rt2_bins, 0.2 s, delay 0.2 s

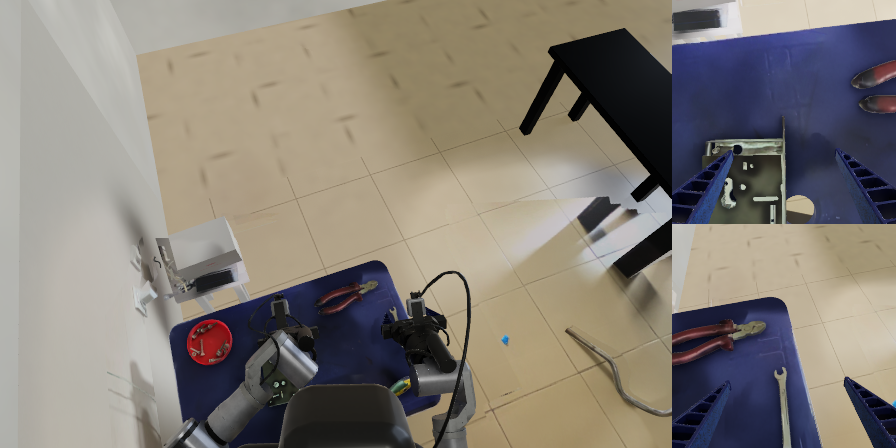R 434 -213 115, 78 13 -61, 14 -99 -2, 103. L 402 111 58, 49 10 -86, 20 -98 0, 96. Camera 50 -15 1295, 49 -1 -87, -3 -100 0

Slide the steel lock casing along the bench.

0 128 128 128 127 128 129 0 135 129 118 128 129 127 173
